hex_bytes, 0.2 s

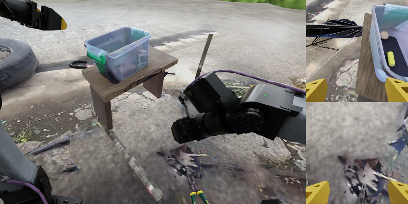R 120 360 299, -21 82 53, 93 -1 38, 60. L -305 133 531, 53 47 70, 82 -10 -56, 60. Camera 556, 3 65 76, 100 -4 0

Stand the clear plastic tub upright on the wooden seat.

80080080080080080059C8018067FE80080080059F
